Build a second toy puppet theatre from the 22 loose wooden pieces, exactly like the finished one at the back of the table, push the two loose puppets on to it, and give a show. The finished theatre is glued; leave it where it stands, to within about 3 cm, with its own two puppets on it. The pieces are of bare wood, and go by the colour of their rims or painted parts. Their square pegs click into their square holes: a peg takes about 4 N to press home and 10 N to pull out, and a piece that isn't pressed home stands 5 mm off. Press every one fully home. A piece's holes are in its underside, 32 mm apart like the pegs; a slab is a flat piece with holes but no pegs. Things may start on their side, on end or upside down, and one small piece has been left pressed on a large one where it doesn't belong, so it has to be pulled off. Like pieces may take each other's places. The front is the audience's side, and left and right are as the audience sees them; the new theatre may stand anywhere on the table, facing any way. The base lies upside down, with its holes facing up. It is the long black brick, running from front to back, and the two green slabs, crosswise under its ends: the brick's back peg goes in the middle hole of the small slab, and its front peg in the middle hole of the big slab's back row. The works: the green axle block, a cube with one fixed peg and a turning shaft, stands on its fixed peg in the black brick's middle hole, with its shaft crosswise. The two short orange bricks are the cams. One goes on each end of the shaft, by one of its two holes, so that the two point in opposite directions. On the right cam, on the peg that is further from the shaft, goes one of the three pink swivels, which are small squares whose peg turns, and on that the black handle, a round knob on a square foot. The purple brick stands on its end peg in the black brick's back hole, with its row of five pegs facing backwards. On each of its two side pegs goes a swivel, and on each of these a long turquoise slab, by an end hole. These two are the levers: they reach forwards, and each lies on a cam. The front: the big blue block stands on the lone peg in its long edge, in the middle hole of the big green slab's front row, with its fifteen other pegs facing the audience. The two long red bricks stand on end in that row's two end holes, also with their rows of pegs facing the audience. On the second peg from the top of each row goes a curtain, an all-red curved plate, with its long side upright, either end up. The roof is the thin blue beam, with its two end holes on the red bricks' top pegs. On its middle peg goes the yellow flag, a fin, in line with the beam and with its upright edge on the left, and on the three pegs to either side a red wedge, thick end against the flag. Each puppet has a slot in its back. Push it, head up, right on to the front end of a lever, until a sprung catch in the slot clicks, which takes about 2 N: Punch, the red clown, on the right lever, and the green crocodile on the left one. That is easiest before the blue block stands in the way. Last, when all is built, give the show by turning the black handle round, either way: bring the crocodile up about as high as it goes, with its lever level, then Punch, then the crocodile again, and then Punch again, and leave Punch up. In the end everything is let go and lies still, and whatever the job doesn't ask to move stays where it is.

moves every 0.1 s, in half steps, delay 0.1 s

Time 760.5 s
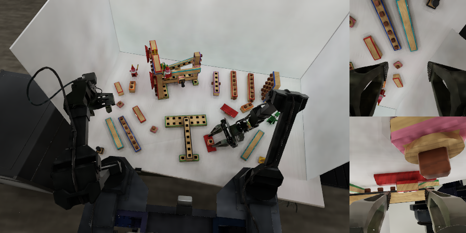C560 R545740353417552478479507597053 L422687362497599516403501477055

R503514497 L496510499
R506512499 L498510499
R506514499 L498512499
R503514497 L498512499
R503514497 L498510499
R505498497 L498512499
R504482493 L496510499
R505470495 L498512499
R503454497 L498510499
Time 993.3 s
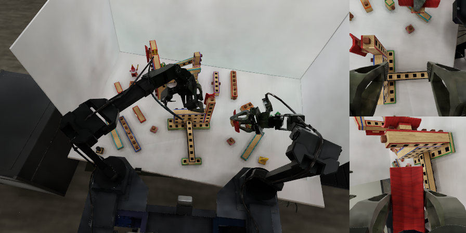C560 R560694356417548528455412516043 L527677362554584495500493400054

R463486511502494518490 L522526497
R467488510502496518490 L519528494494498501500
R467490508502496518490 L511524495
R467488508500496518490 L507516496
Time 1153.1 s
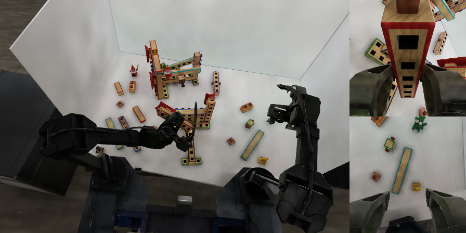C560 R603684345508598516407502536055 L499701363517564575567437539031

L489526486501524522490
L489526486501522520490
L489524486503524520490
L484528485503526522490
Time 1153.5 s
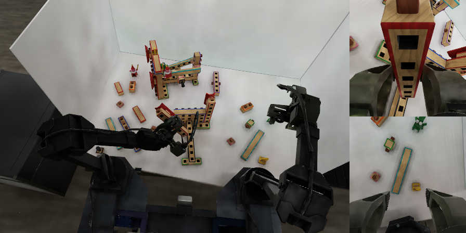C560 R603684345508598516407502536055 L497704361519566573578445529031

L485526487503524522490
L485526489504522524490
L483528490504524526490
L483528490502522524490
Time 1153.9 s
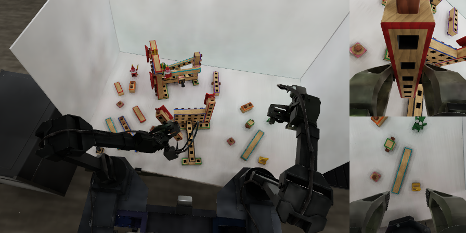C560 R603684345508598516407502536055 L494708359520567572588455517031

L481528496504518526490
L477528505510518533490
L483524506508514527490
L487516515512510526490
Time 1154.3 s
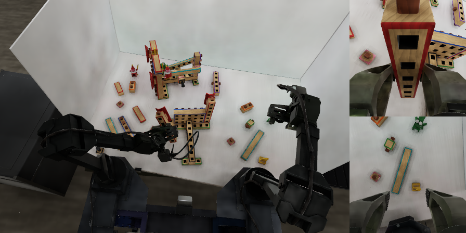C560 R603684345508598516407502536055 L491711359518566572595468505031

L491508525516508525490
L493506530518506525490
L499500533517502521490
L506496534518500516490
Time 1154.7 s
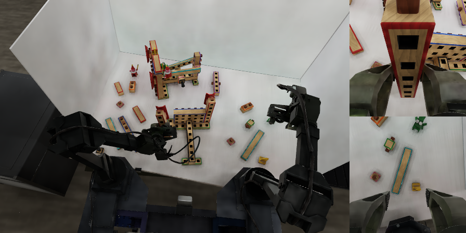C560 R603684345508598516407502536055 L488712363512562578598481500031

L510492535518496514490
L512492532519496512490
L510494524514498507490
L512494524514498507490
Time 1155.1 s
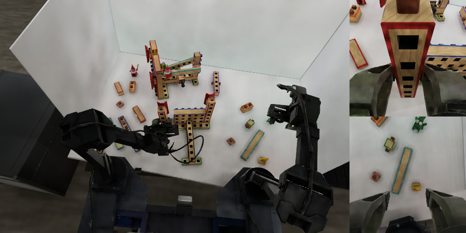C560 R603684345508598516407502536055 L488711368505554584599489500031

L515492527516496507490
L517490531518496508490
L515490529518498508490
L513494522514498505490
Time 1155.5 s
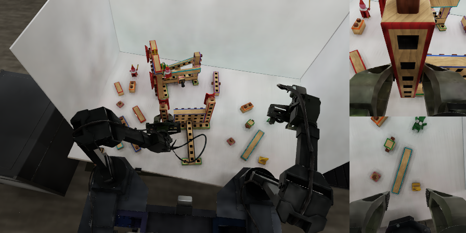C560 R603684345508598516407502536055 L489709373501546589600493502031

L511496520514498505490
L515496519514500505490
L515496521514500505490
L514496517513498503490
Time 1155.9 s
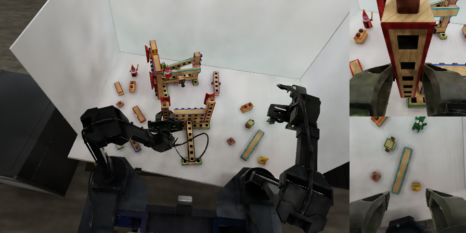C560 R603684345508598516407502536055 L490707376498539592600496503031

L512496516511498504490
L513498513509500502490
L511504510507502503490
L510510506
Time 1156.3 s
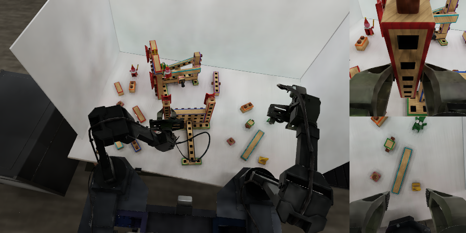C560 R603684345508598516407502536055 L491707379496533594600498505031

L510512506
L507512504504500499490
L509514504
L509514502
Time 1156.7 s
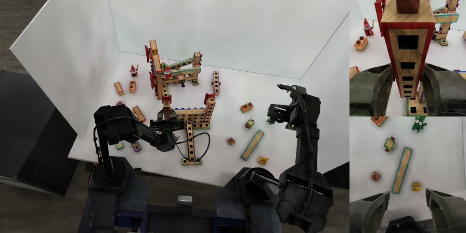C560 R603684345508598516407502536055 L491708379496532595600498505031

L509512502
L509514502
L509512504504502501490
L507514503
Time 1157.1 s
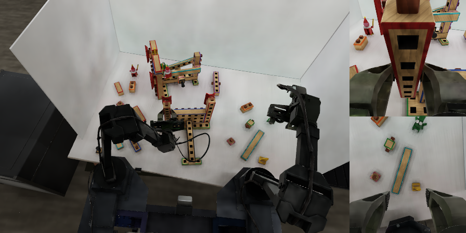C560 R603684345508598516407502536055 L492710379496531595600498505031

L509514502
L509510502
L509506502
L506504501
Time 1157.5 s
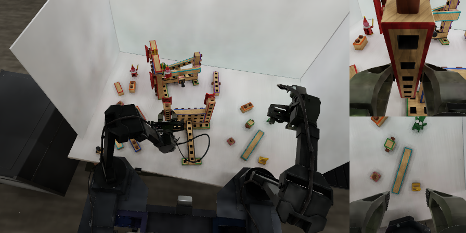C560 R603684345508598516407502536055 L492712380496530595600498505031

L508502500
L506504501
L507502503
L506504501
L506504501
L506502501
L504504501
L506504501
L504504501
L506504501
L506504499
L506502501
L506504501
L506504501
L506504501
L506502501
L504504501
L504504501
L506502501
L506504501
L506502501
L506502501
L504504501
L508506500
L512506499502502501490
L514510499504502501490
L516510496
L518510496502506500490
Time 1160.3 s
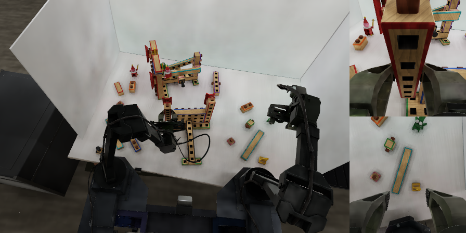C560 R603684345508598516407502536055 L492712380495529595600499506031

L518510496502506500490
L519510495504506499490
L519510495504506499490
L519510494
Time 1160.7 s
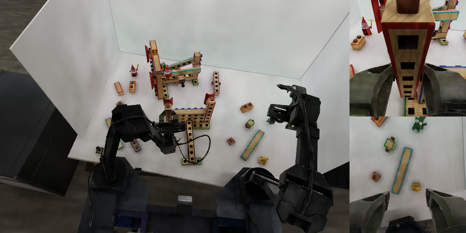C560 R603684345508598516407502536055 L493714380496528596600498505031

L513510495
L511510495
L512510497
L512512497
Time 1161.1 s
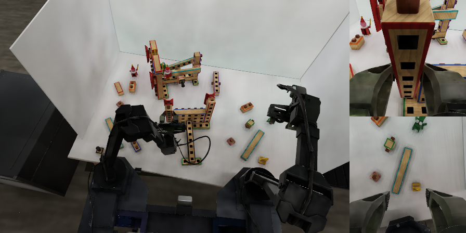C560 R603684345508598516407502536055 L494715380497528596600498504031

L512512497
L512508497
L512510497
L511510495
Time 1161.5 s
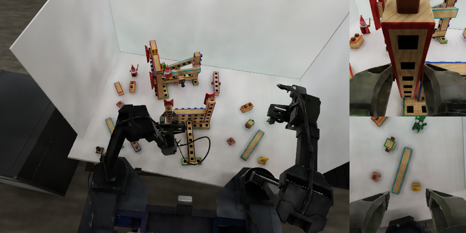C560 R603684345508598516407502536055 L494716380497528596600498504031

L511510495
L511510495
L500500500500500500490
L500500500
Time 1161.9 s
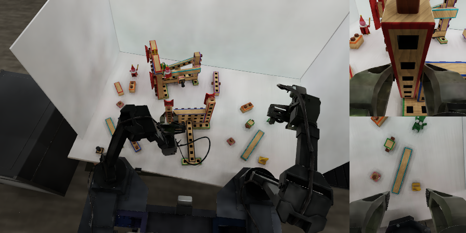C560 R603684345508598516407502536055 L494716380497527596600498504031

hold
L504500499
hold
L498506499498500500490
L494514501494500501490
L503514497
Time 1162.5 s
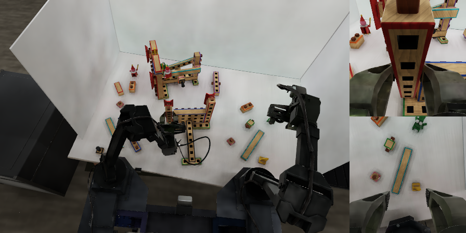C560 R603684345508598516407502536055 L494716380496527596600497504031

L515512492496504501490
L521512491
L522514491498506499490
L528512487498506499490
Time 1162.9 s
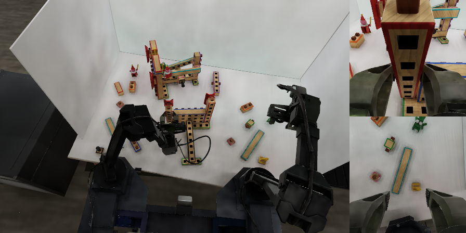C560 R603684345508598516407502536055 L494716380496528596600497505031

L528512487498506499490
L528512487498506499490
L532510486498508499490
L531512483498510499490
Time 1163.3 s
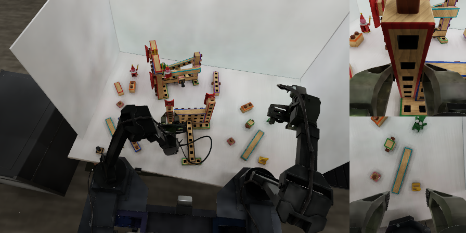C560 R603684345508598516407502536055 L495717380495528596600497506031

L530512481498510499490
L526512478498510499490
L527514475496510499490
L527512475498510499490
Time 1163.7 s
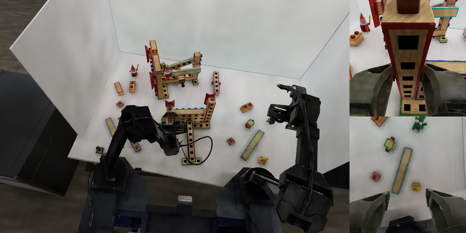C560 R603684345508598516407502536055 L495717379495528596600497506031

L523514476496510501490
L521508485496510499490
L515504494493506497490
L511504502487506499490
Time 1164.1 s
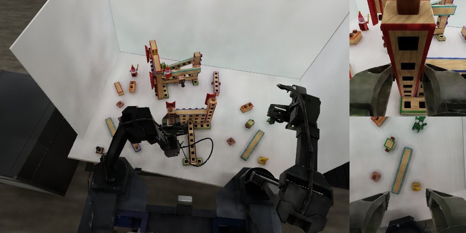C560 R603684345508598516407502536055 L496718378496529596600497505031

L512506506484506500490
L509504510483504498490
L511506512483504498490
L507506513482502500490
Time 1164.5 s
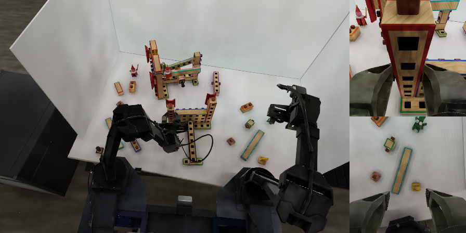C560 R603684345508598516407502536055 L496717380497537593600496505031

L509506514484504500490
L504506516484502500490
L499508515486502501490
L498510517488500501490
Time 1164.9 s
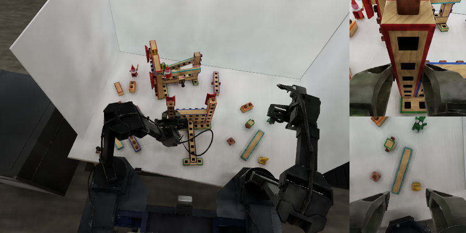C560 R603684345508598516407502536055 L496718383497546589600497505031

L494508518488500501490
L488518511489498505490
L484526504491498506490
L485528499493498506490
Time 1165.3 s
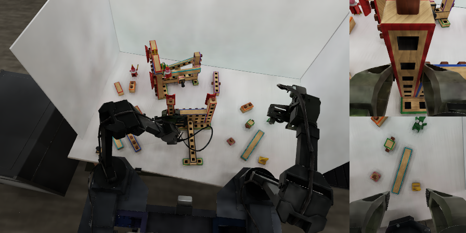C560 R603684345508598516407502536055 L496718385498551586600497504031

L481532496493498506490
L476538493492498508490
L478538493492498508490
L477538491492498508490
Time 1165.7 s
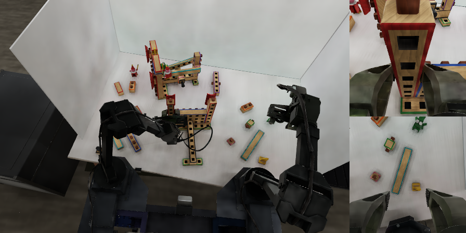C560 R603684345508598516407502536055 L496719385498551586600498504031

L477542489490498509490
L474544487488498509490
L474544487488498509490
L476544487490498509490
L476544487490498509490
L476544487488498509490
L480532492491498506490
L485522495495498505490
L490514500499498502490
L495502505500498502490
L493506504
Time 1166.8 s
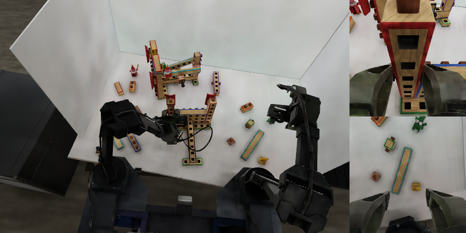C560 R603684345508598516407502536055 L496719385498551586600498504031

L492510500
L492508502
L492510500
L492510500
L492510500
L492510502
L492508502
L492508502499500502524
L494508501499500502524
L494508501500498502520
L497508497
L501508494
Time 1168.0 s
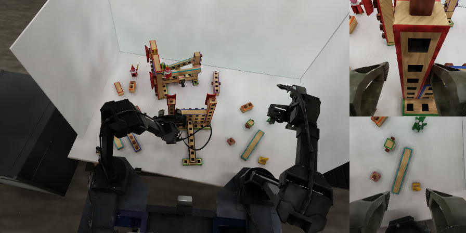C560 R603684345508598516407502536055 L495720386496551586600498506054

R500504498 L503508495
L505506497
L503508495
L503506495
L509492475500504500500
L512478454
L521478448496506499500
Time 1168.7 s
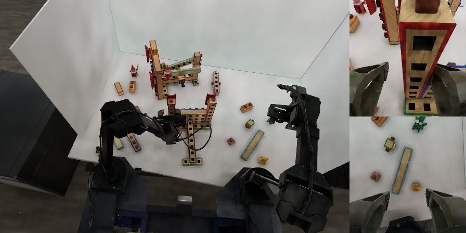C560 R603684345508598516407502536055 L494719384495551586600498507054

L523488456494504499500
L522494464491502498500
L521498466489502498500
L532502470487504497507
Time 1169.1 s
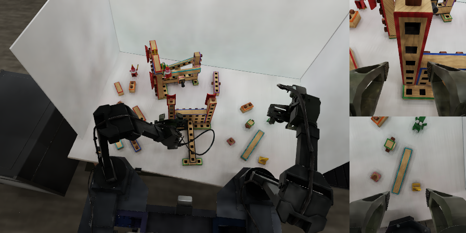C560 R603684345508598516407502536055 L496717377495554584600499507054

L535510473485504495507
L540510476484504493500
L540512476484504493500
L538510479486502495500
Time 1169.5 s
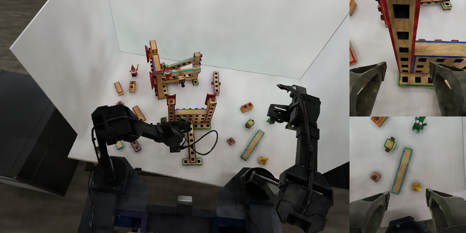C560 R603684345508598516407502536055 L499719373495562578600499507061

L540510478486504495500
L542510478486504495500
L544512479484506493500
L544512479486506493500
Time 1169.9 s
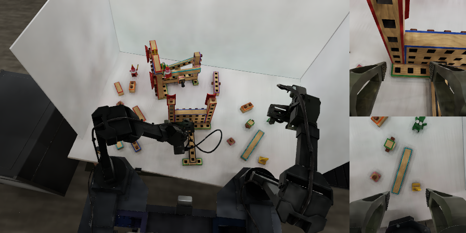C560 R603684345508598516407502536055 L503721370496569573600497508061

L544514477485504495500
L540516478487504497500
L543512480486506495500
L547510481486506495500
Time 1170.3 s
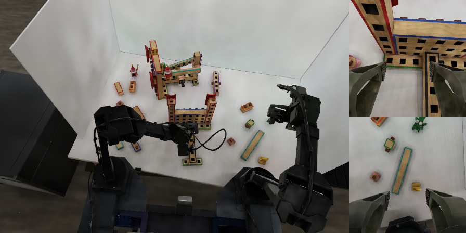C560 R603684345508598516407502536055 L508723367498575566600496508061

L550508484486506495500
L548508485486506495500
L546508485486506493500
L543508484488506494500
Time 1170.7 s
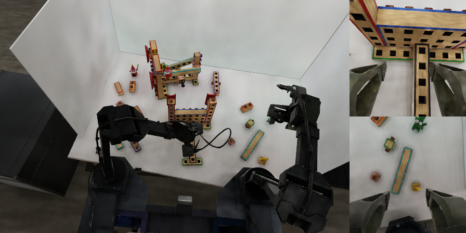C560 R603684345508598516407502536055 L514725365500580560600494507061

L538506497489504498500
L529508510490504502500
L524510515491502504500
L521508518493500504500
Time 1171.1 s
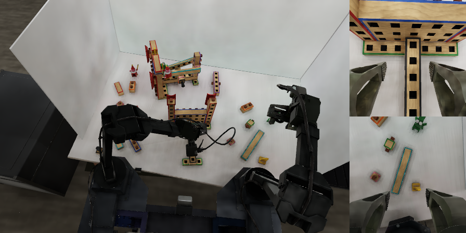C560 R603684345508598516407502536055 L518726365501584554600496505061

L520508514495502505500
L518506514495502503500
L515508511
L513508511
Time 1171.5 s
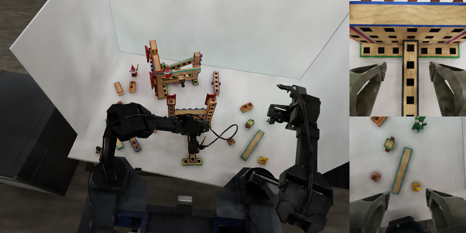C560 R603684345508598516407502536055 L520728367498587550600499505061

L512508509
L514508507
L514508507
L514508509500504500500
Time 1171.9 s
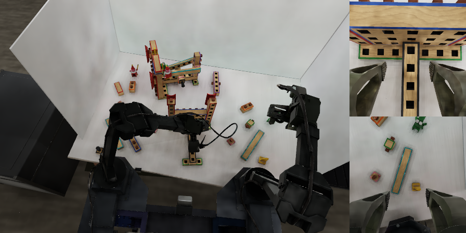C560 R603684345508598516407502536055 L520729368497587549600500506061

L514508509
L512508509
L512508507
L512506509
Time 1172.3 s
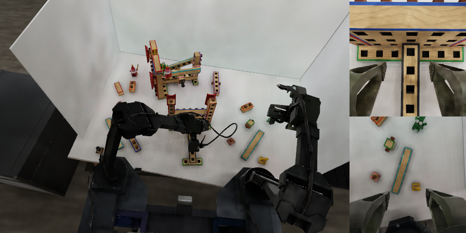C560 R603684345508598516407502536055 L520731370497587549600501506061

L512508507
L514506509
L514506507
L514502505
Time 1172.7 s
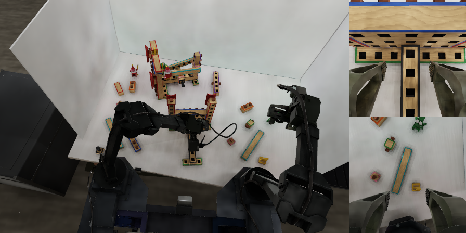C560 R603684345508598516407502536055 L520733370497587549600501505061

L514498505
L513498503
L513498503
L511500504
L511500504
L511498504
L513500501
L513498501
L511498504
L513496503
L511496502
L511498502
L511498502
L513498501
L511498504
L513496503
L509498502
L511498502
L511498502
L513496501
L511498502
L513496503
L511498502
L509500502
L508498500
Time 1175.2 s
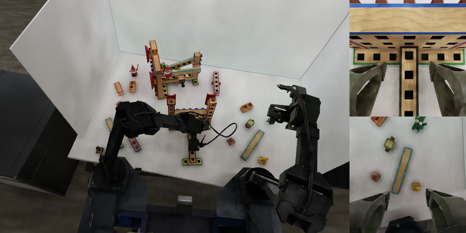C560 R603684345508598516407502536055 L520733371497587549600501505061

L508498500
L510506506
L508514508
L511516512500502498500
L509510510
L506510509
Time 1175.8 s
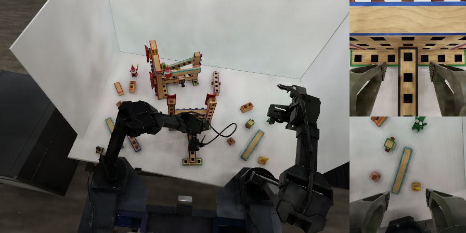C560 R603684345508598516407502536055 L521735372497587549600501504061

L508512508
L506512509
L509510510
L508510508
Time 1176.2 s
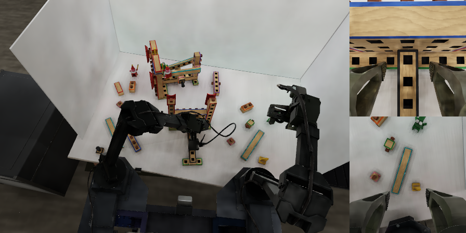C560 R603684345508598516407502536055 L521737373497587549600501504061

L506510509
L508508506
L508508506
L506508509
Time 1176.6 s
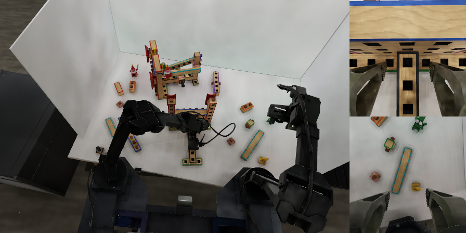C560 R603684345508598516407502536055 L521738374497587549600501504061

L506508509
L506508509
L507508504
L508506506
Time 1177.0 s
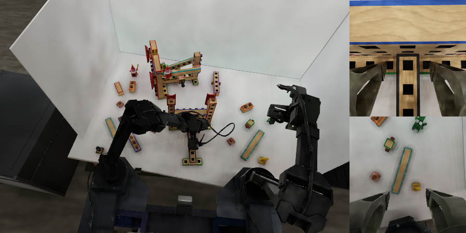C560 R603684345508598516407502536055 L521740375497587549600501504061

L508506506
L506508507
L506506507
L507504504
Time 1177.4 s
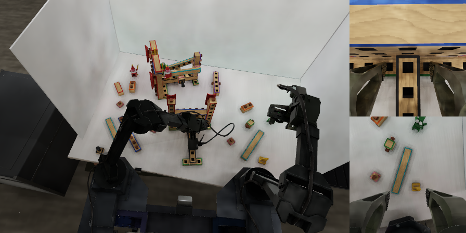C560 R603684345508598516407502536055 L521741376497587549600501504061

L509498504
L509500502
L507500503
L507500503
L511498502
L507498503
L506498501
L507498503
L507500503
L507498503
L508500500
L507500503
L505498503
L507500503
L506498501
L507498503
L507498503
L506500501
L508498500
L506500501
L507498503
L506498501
L506500501
L506498501
L509498502500500498460
L506500501500498498460
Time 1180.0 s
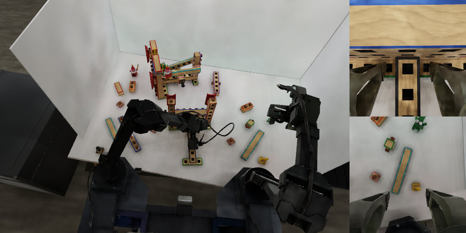C560 R603684345508598516407502536055 L521742376497587549600501504054

L508498500501500498460
L508500500502502500470
L505500503502500500470
L506498501502502500470
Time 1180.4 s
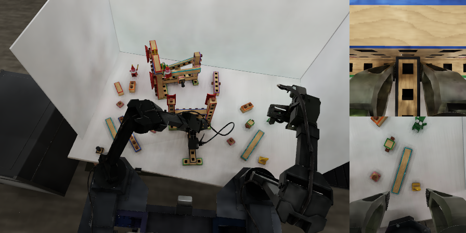C560 R603684345508598516407502536055 L521742376497587549600500505031

L508500500
L508500500
L506498501
L506500501
L506500501
L510498500
L506500501
L506500501
L506500501
L508500500
L506500499
L508498500
L506502499
L506498501
L509498502
L504500501
L508498498
L506498501
L508500500
L504500501
L506500501
L504500501
L506498501
L506498501
L506498501
L499498506
L492500510
L492500510
L485500514
